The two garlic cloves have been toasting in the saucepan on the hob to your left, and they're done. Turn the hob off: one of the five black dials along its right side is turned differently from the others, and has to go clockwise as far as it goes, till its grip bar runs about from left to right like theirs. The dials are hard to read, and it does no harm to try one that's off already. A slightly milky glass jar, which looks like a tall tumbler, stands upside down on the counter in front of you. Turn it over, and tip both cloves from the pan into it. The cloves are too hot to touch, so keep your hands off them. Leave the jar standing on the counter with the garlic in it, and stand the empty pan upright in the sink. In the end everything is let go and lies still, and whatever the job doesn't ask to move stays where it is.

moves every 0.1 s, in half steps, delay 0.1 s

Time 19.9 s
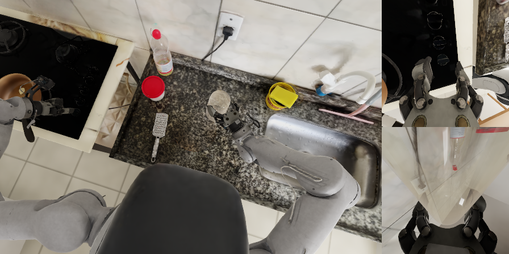C577 R527692327443489582418500443090e587631244 L368711322538587530588476459054e357642226

R469480533
R469480533503496501490e466494519
R460480546501496502490e459496524
R448472553504494499490
R467478534
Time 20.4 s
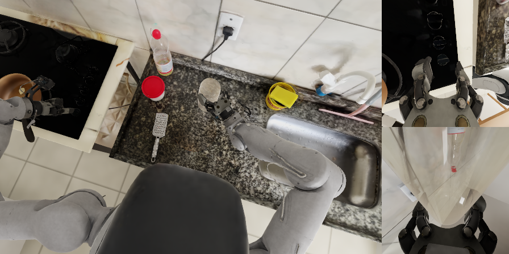C577 R517688338441489580420499440090e580631249 L368711322538587530588476459054e357642226

R487488513476492535490
R499496504447488572490
R508490506440490582490
R511490507440492582490
R510488505440492582490
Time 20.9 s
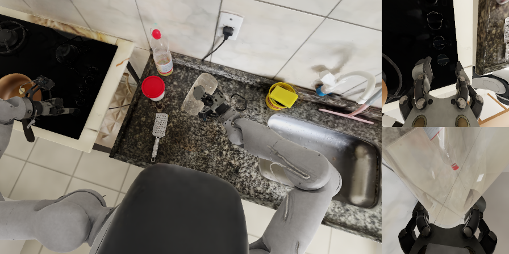C577 R513687340439489578440442445090e582636248 L368711322538587530588476459054e357642226

R507490502440490582490e545546471
R505490503440490582490e549558463
R509488503440492587490
R509486501440490587490
R506488500441490584490
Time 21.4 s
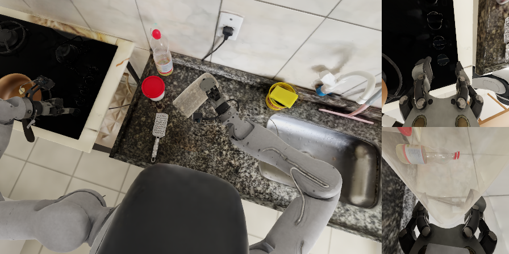C577 R513687341439490579509401494090e591648241 L368711322538587530588476459054e357642226

R509490503441490584490e524572458
R507490502441490584490e517570461
R512492505439492583490
R509492501439490583490
R504488501441490584490
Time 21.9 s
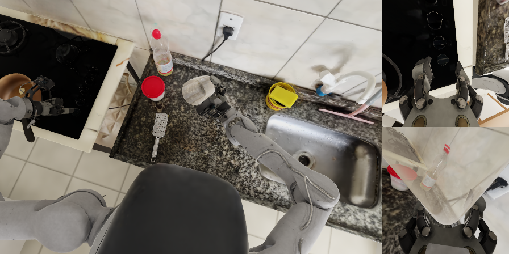C577 R513688341439490578571448548090e596663233 L368711322538587530588476459054e357642226

R504490501440490582490
R504522501463496541490e494540481
R504554501484500503490e492532488
R503564501487500494490
R501560502489500491490
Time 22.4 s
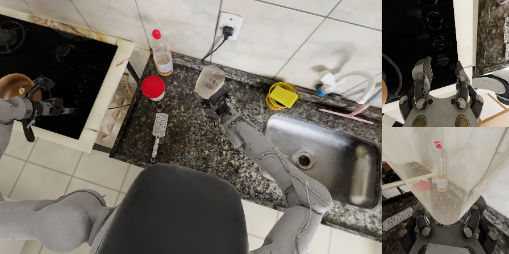C577 R514695341439495579579500561090e595671229 L368711322538587530588476459054e357642226

R498564501491500490490
R497564499491500492490
R497564499489500493490
R498564501489498493490
R498558501491498492490e484522501
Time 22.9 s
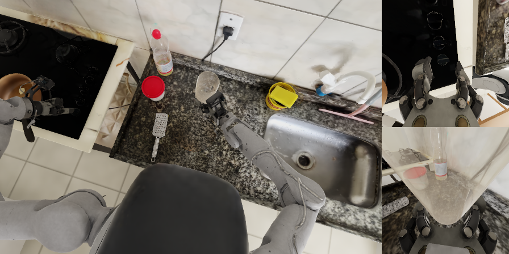C577 R514711341439507579579500561090e592674230 L368711322538587530588476459054e357642226

R498534501496500495490e489518497
R499522503
R499522504
R499526503
R496522499499500498490
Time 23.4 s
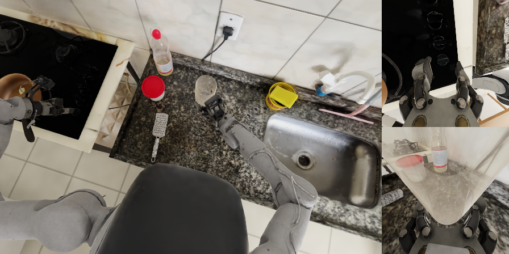C577 R514721341440511579580500561090e589678230 L368711322538587530588476459054e357642226

R498516501
R499512503
R499510503
R496508499
R497508499
